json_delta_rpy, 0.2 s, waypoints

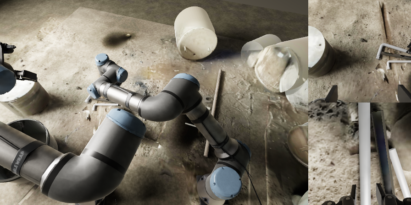R 593 268 44, -1 0 -100, -94 35 1, 33. L 375 534 435, 48 1 -88, 0 -100 -2, 88. Camera -124 4 996, 56 -2 -83, -1 -100 1

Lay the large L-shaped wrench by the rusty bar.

{"right": {"position": {"x": -1.2, "y": -2.1, "z": -14.1}, "rotation": {"roll": -0.1, "pitch": 0.1, "yaw": 0.0}}}
